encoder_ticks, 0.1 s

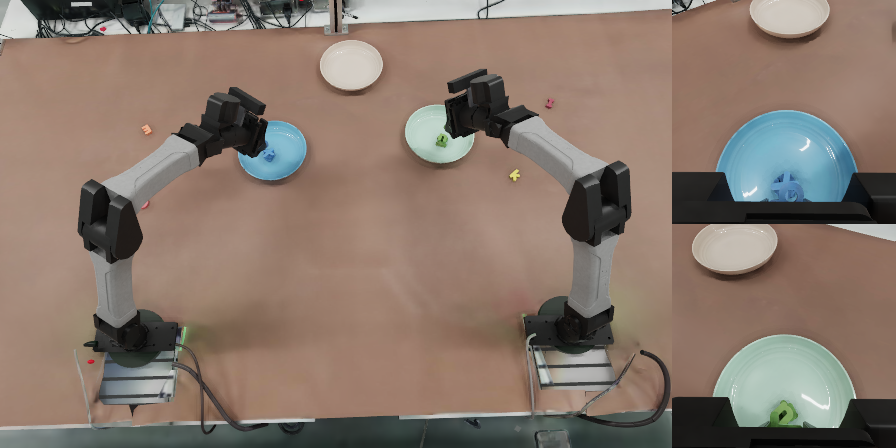R joints 24 128 107 -23 0 0, 527 -292 100, 65 30 -70, 41 -91 0, 29. L joints -30 126 104 -23 5 5, 487 234 102, 58 -42 -70, -59 -80 0, 31. Camera -106 6 1023, 36 2 -93, -1 -100 -3
2321,3505,3261,1789,2044,2042,29,1709,3479,3237,1785,2100,2101,31

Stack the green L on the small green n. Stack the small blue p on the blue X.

2321,3543,3267,1824,2043,2044,26,1711,3516,3239,1829,2105,2099,28
